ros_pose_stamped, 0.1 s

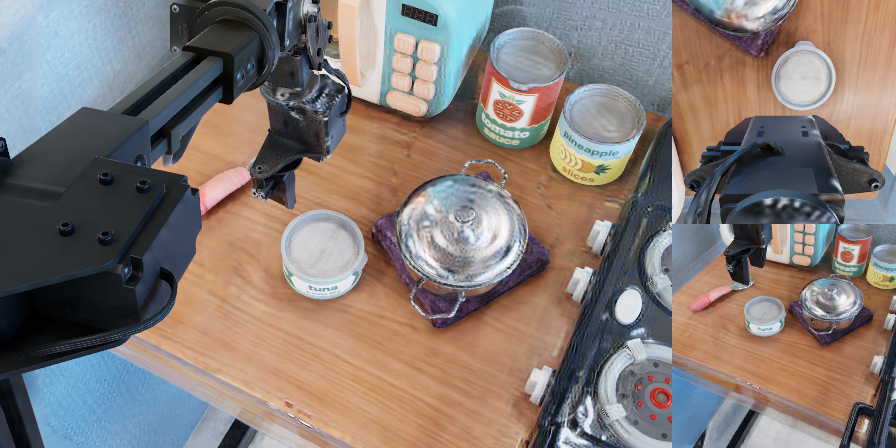R 337 88 88, 2 -2 -100, -100 -5 -2, 39. Camera 27 -126 582, 48 28 -83, 50 -86 0
pose: {position: {x: 0.3365, y: 0.0883, z: 0.0883}, orientation: {x: -0.723, y: 0.691, z: -0.015, w: 0.002}}
gripper: {position: 0.0389}

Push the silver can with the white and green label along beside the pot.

pose: {position: {x: 0.3265, y: 0.0984, z: 0.0657}, orientation: {x: -0.636, y: 0.772, z: -0.005, w: -0.002}}
gripper: {position: 0.0376}
